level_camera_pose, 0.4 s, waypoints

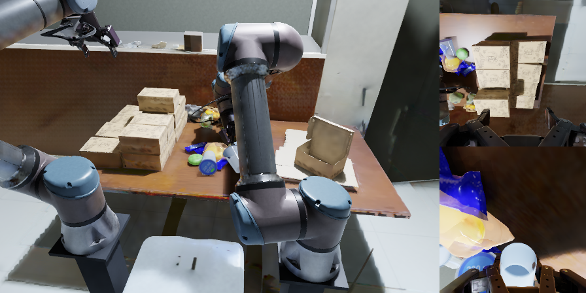R 82 619 953, 27 66 -70, 80 26 55, 52. L -382 229 916, 6 89 46, -99 1 10, 88. Camera 643, 0 53 85, 100 0 0
R521655488527566430580526555052 L404557479506589546401501510088

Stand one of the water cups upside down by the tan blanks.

R521648488526566430580526554012
